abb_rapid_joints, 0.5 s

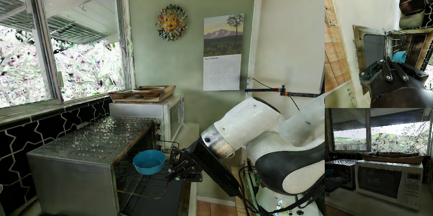R joints -9 -48 68 -164 45 172 103, 378 282 156, 71 9 -70, 69 8 72, 11. Camera 243 662 477, 36 -90 -23, -93 -36 -4
MoveAbsJ [-8.7,-47.7,67.6,-164.2,44.7,172.2,102.6], vmax, fine, tool0;
g_MoveTo 10.6;

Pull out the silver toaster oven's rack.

MoveAbsJ [-5.7,-54.4,57.5,-161.0,40.5,154.6,100.5], vmax, fine, tool0;
g_MoveTo 34.2;
